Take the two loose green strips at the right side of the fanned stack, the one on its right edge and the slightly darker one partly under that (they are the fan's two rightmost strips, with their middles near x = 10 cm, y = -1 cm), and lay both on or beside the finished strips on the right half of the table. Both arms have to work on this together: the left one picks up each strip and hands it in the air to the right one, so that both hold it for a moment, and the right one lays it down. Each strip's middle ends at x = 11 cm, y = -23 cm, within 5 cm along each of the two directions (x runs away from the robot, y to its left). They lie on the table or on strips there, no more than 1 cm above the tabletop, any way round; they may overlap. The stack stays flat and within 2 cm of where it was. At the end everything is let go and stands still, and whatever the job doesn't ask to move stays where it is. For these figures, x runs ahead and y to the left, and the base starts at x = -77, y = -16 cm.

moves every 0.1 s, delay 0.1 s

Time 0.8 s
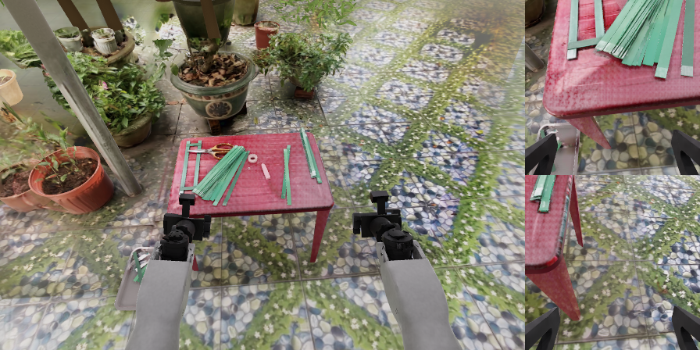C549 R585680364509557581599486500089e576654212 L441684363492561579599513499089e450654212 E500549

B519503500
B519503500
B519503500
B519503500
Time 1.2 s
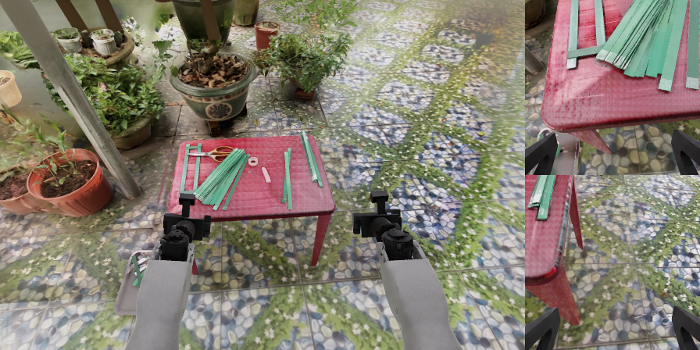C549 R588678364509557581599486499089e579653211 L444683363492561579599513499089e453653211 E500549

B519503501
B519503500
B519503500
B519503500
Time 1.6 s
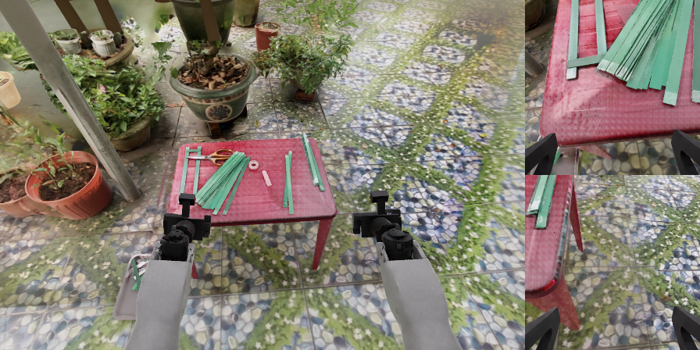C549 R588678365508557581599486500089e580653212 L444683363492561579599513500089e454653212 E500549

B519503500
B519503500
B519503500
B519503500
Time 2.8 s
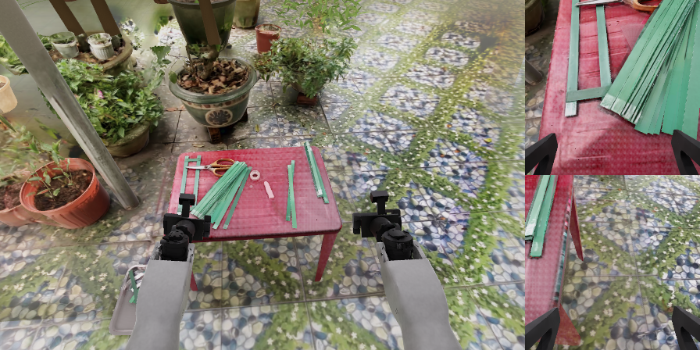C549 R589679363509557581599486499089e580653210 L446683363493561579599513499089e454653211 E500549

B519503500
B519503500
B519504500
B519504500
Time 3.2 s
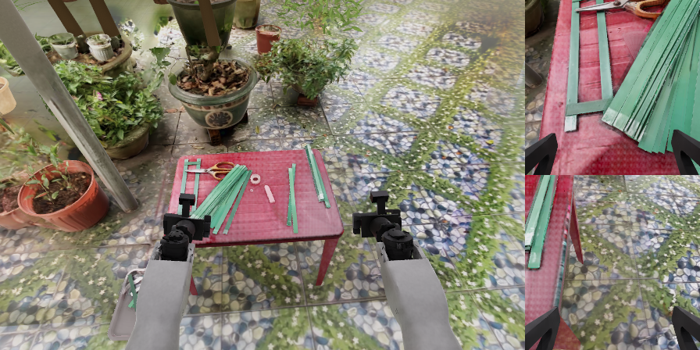C549 R585680366507557582599486501089e579654213 L441684362491561579599513501089e453654211 E500549

B519503500
B519503500
B519503500
B519503500
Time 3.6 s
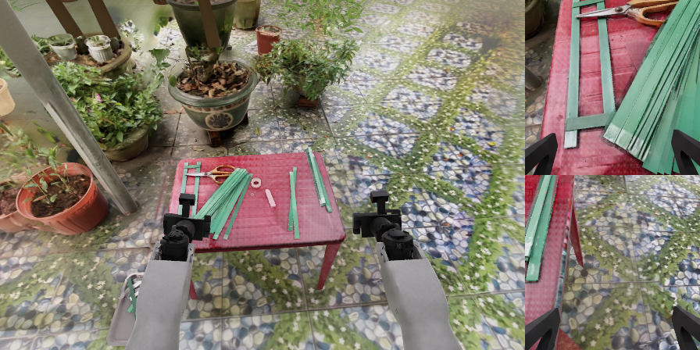C549 R591683365509557581599486499089e582657212 L447687364493561579599513499089e456657213 E500549

B519503500
B519503500
B519503500
B519503500
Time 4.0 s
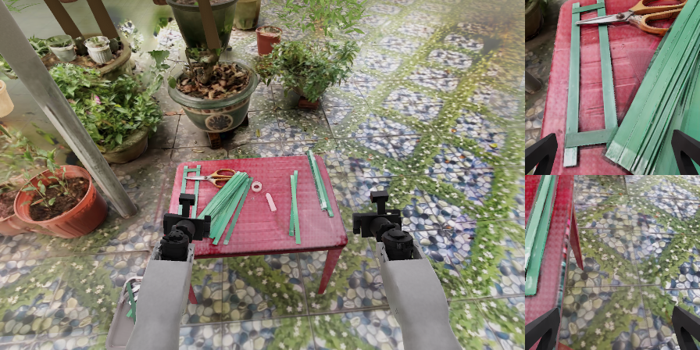C548 R589677366508557581599486500089e580652213 L445682365492561579599513500089e454652213 E500549

B519503500
B519503500
B519503500
B519503500
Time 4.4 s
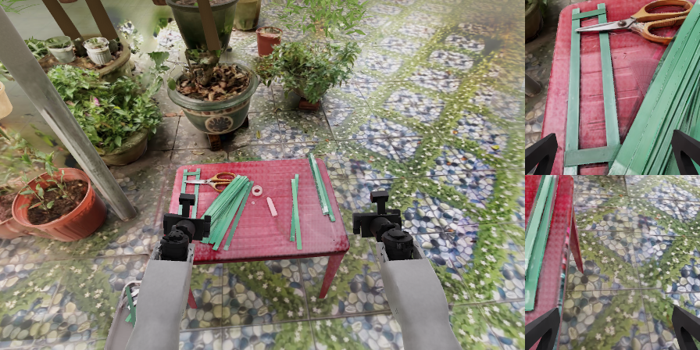C549 R587679367508557581599486500089e580653214 L443683364492561579599513500089e454654213 E500549

B519503500
B519503501
B519503500
B519503500
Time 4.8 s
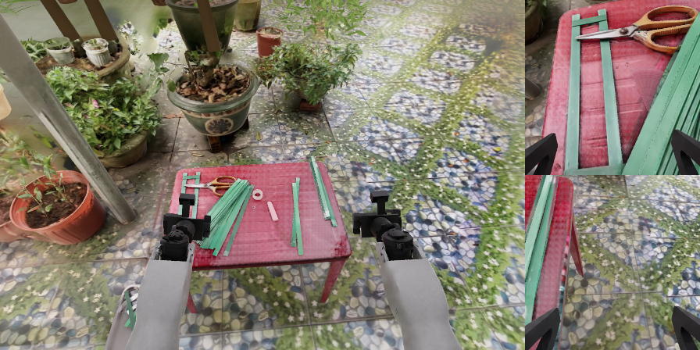C549 R589681364507557582599486501089e582656211 L445686360491561579599513501089e456656209 E500549

B519503500
B519503500
B519503500
B519503500
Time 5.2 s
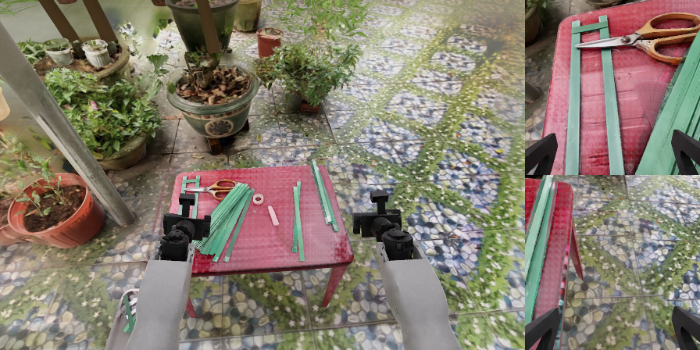C549 R588682365508557581599486500089e580656212 L444686363492561579599513500089e454656212 E500549

B519503500
B519503500
B518503500
B518503500
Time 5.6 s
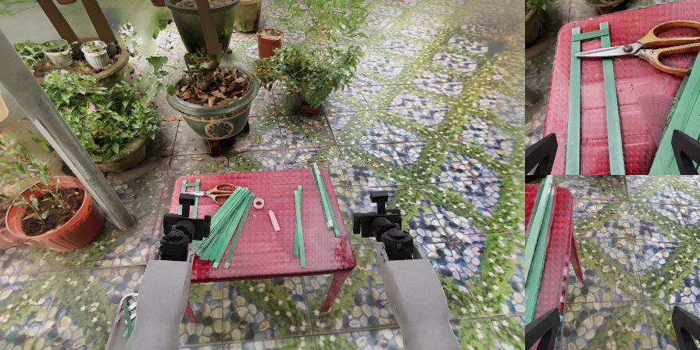C550 R585682363508557581599486500089e577656210 L441686361492561579599513500089e451656209 E500549

B518503500
B519503500
B519503500
B519503500
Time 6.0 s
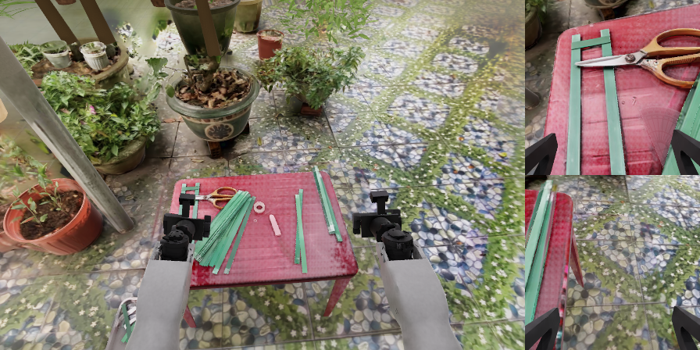C549 R585678365509557581599486499089e577652212 L441682364492561579599513499089e450652213 E500549

B519503500
B519503500
B519503500
B519503500
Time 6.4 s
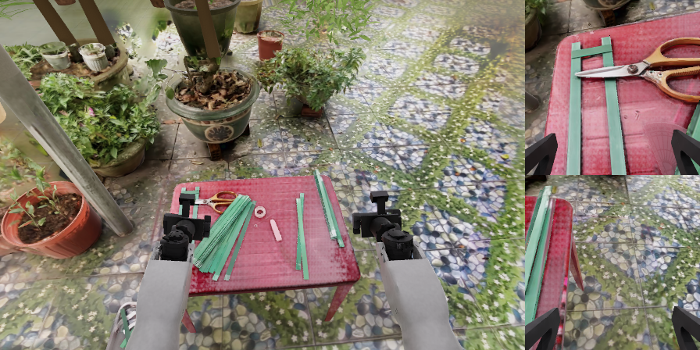C550 R585680361510557581599486498089e574655208 L441685362493561579599513498089e448655210 E500549

B519503500
B519503500
B519503500
B519503500
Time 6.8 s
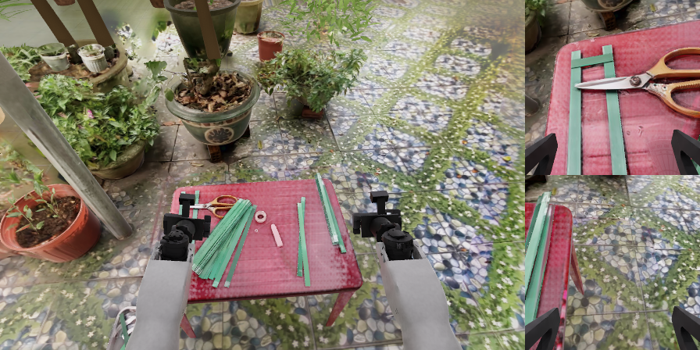C549 R585679366508557581599486500089e577653213 L441683364492561579599513500089e451653213 E500549

B519503500
B519504500
B514503500
B509502500
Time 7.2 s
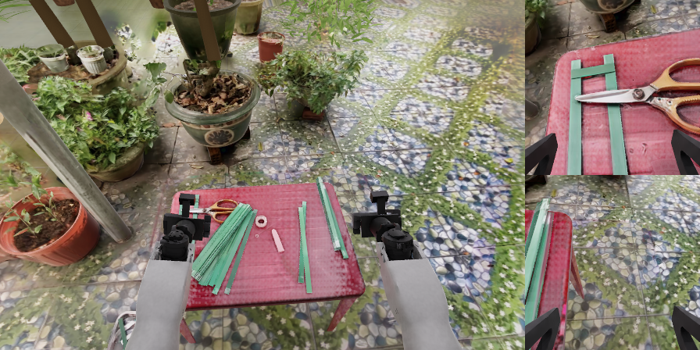C549 R588676365508557581599486500089e580651212 L444681363492561579599513500089e454651211 E500549

hold
hold
hold
hold
R485500498495502504460 L505501489495500498460
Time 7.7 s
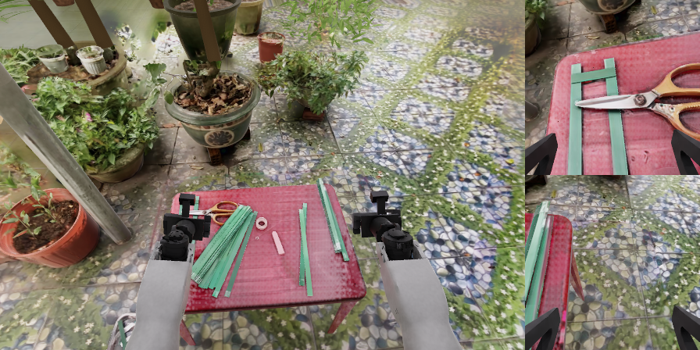C549 R588675369509557581599486499089e577650217 L444680369493561579599513499089e452650217 E500549

R470501496489503507460 L509502477489500496460
R470499499492502507471 L509501480492500496460
R465494502494501507491 L510500480492500496476
R466498498490502507500 L511501475489501496492
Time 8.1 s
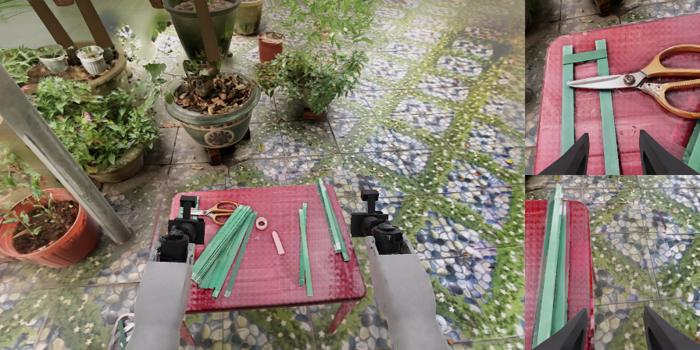C549 R578677367507568573600493497044e571650219 L446680363495569572599510497035e452649215 E500549

R473498498491502506500 L510499478491501496500
R472499497491502505500 L508500477494501497500
R480495500495502503500 L504497485494501499500
R477498497491501503500e580492522 L506496480490502499500e378471510
